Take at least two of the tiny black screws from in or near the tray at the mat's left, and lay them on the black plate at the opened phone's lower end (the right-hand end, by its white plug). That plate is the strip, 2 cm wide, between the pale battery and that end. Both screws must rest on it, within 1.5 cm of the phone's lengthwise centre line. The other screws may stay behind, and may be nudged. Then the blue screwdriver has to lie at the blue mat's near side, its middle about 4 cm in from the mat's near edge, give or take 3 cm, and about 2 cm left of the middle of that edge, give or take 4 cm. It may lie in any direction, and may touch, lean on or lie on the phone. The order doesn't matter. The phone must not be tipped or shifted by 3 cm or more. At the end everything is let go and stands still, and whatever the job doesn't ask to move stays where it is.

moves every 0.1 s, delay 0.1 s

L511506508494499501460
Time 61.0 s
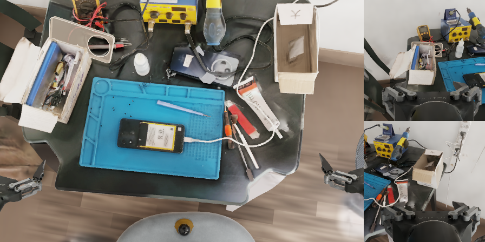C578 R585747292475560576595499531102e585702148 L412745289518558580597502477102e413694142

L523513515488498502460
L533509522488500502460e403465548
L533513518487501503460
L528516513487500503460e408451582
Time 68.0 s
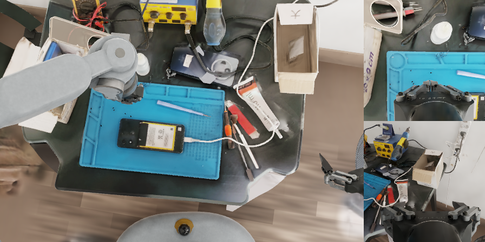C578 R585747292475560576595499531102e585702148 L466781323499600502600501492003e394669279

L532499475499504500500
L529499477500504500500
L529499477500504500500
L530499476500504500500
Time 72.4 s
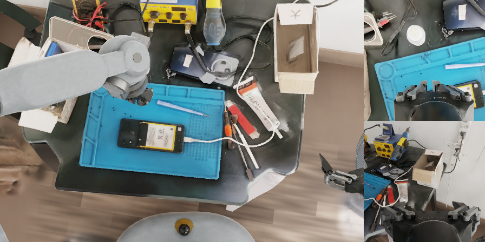C578 R585747292475560576595499531102e585702148 L470780323500600501595500467014e402656286

L493506507e507489504
L494504507501501500500
L494504506
L496504503e508489504
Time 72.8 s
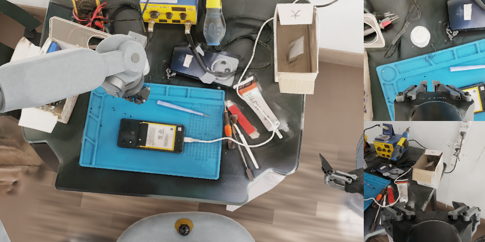C578 R585747292475560576595499531102e585702148 L468782326500600501594500466014e404653288

L495504503e511486505
L495503505
L496503505
L498502502e506493503
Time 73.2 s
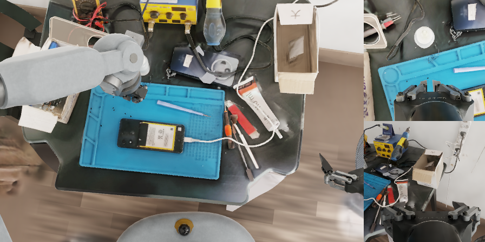C578 R585747292475560576595499531102e585702148 L466784327500600501594500466014e407650289

Le506492503
hold
hold
hold
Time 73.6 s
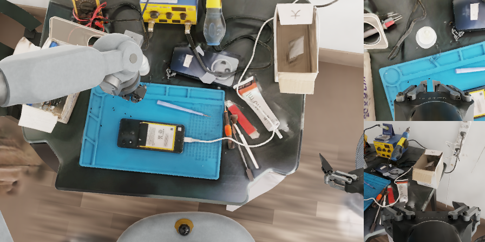C578 R585747292475560576595499531102e585702148 L466785327500600501594500466014e409648289

L500502500
L500505501
L500507501e511494505
L500506501e514490506
L498505501
L498504501
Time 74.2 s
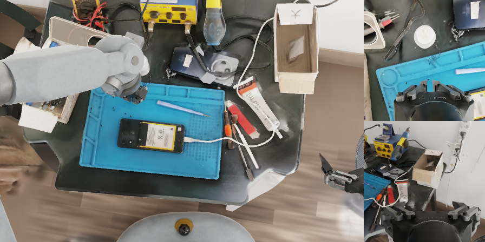C578 R585747292475560576595499531102e585702148 L466787327500600501594500466014e411647291

L499504500
L500503500e510493503
Le510492503
hold
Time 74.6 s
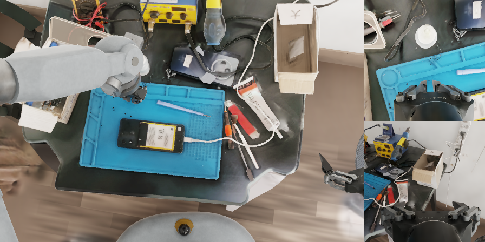C578 R585747292475560576595499531102e585702148 L466788327500600501594500466014e413646291

hold
hold
L499501500500500500495
L499501500500500500495
L500501500500500500495
